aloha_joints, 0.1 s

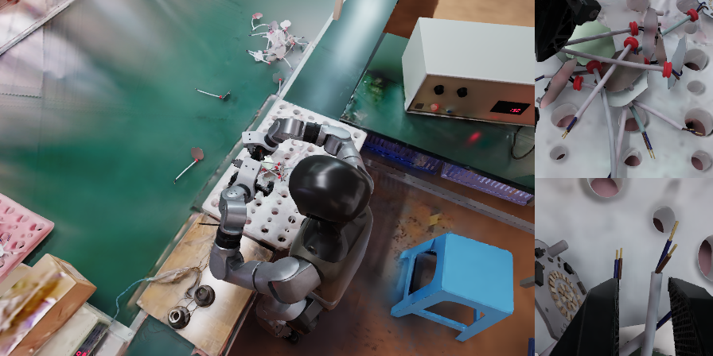R joints -54 -57 32 8 41 61 35, 352 -172 77, 40 38 -83, 66 -75 -2, 16. L joints -63 22 -22 -27 -36 86 -36, 253 -77 184, 13 -82 -56, -99 -17 1, 82. Camera -50 303 983, 30 -42 -86, -81 -58 0
[-1.101, 0.383, -0.380, -0.473, -0.620, 1.501, -0.624, 1.00, -0.942, -0.996, 0.558, 0.138, 0.709, 1.061, 0.609, 0.19]

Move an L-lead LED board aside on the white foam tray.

[-1.101, 0.383, -0.380, -0.473, -0.620, 1.501, -0.624, 1.00, -0.940, -0.957, 0.580, 0.189, 0.675, 1.022, 0.599, 0.18]
